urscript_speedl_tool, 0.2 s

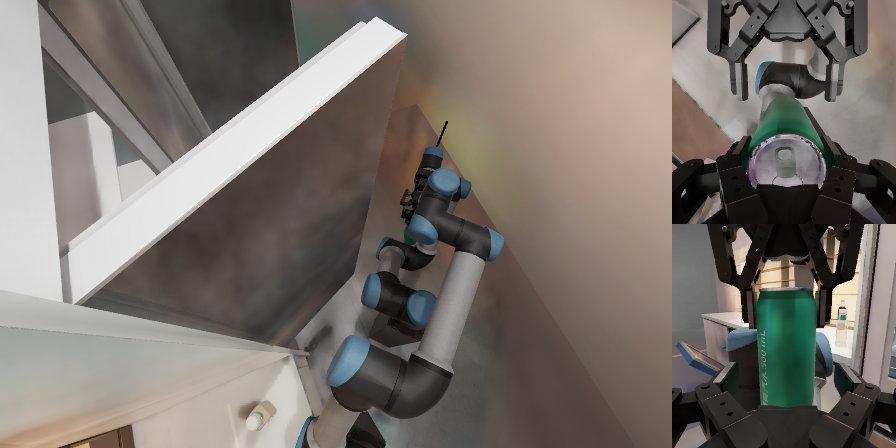R 290 1053 459, -31 0 -95, -95 1 31, 85. L 277 1005 419, 0 100 1, 95 0 -31, 59. Camera 1546, 0 92 38, 100 0 0

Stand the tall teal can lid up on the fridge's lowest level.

speedl(in_tool([-0.004, 0.001, 0.045, 0.00, 0.00, 0.00]), a=5) # right
rq_move(1) # right
speedl(in_tool([0.000, 0.000, 0.000, 0.00, 0.00, 0.00]), a=5) # left
rq_move(199) # left
